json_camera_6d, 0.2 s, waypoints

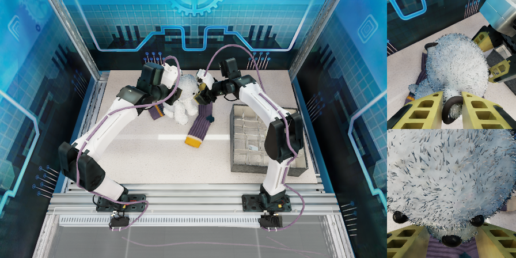R 18 -153 921, -78 8 62, 31 -81 50, 47. L -71 -158 847, 45 -26 85, 81 51 -28, 18. Camera 956, 0 -50 -87
{"right": {"position": [0.018, -0.153, 0.921], "rotation": [-0.538, -0.580, -0.611, 0.309, -0.811, 0.497], "gripper": 0.047}, "left": {"position": [-0.071, -0.158, 0.847], "rotation": [0.359, -0.823, -0.440, 0.815, 0.506, -0.282], "gripper": 0.018}}

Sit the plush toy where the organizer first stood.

{"right": {"position": [0.019, -0.155, 0.921], "rotation": [-0.535, -0.577, -0.617, 0.317, -0.814, 0.486], "gripper": 0.001}, "left": {"position": [-0.069, -0.161, 0.838], "rotation": [0.355, -0.811, -0.465, 0.806, 0.517, -0.288], "gripper": 0.000}}
